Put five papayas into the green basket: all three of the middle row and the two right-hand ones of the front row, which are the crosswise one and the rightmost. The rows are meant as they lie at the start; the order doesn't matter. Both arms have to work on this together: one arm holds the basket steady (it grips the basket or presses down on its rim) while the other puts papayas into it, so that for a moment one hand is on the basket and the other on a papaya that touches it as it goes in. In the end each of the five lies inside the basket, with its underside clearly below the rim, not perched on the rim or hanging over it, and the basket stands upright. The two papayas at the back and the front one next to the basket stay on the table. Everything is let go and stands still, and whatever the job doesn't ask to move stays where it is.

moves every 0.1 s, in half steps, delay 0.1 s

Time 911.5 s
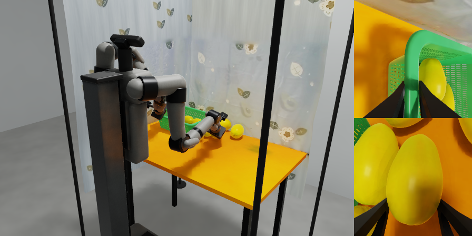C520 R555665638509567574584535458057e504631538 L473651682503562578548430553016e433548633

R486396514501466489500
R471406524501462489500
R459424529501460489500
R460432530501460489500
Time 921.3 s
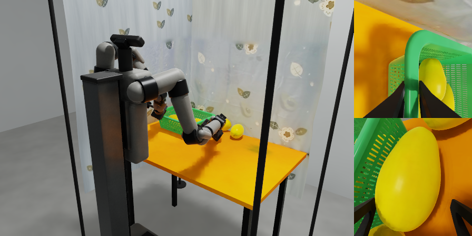C520 R547667652482551585577561480088e517623538 L473651682503562578548430553016e433548633

R492500512500496500495
R492496506500496500495
R495494504502496499490
R497496503500498500490
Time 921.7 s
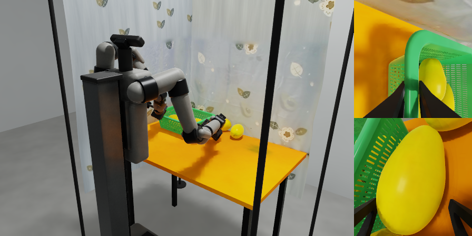C520 R546668653482550585577561480084e517622539 L473651682503562578548430553016e433548633

R497498503500498500490
R498498501500498500490
R497500500500498500490
R497500500500498500490
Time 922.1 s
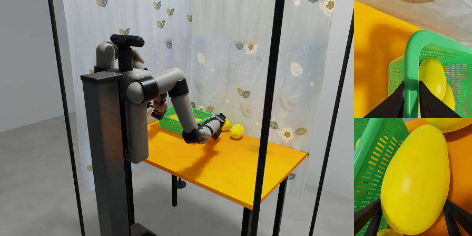C520 R546667653482550585577561481071e517622539 L473651682503562578548430553016e433548633

R497498503500498500495
R498498501500500500495
R500498500500500500495
R500500500500500500505
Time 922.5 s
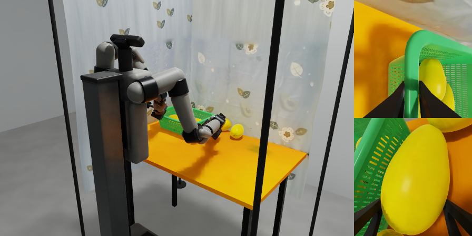C520 R546667654481550585577561481071e518622539 L473651682503562578548430553016e433548633

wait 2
R510486484
R522472466
R536442459
R549424459
R545404478
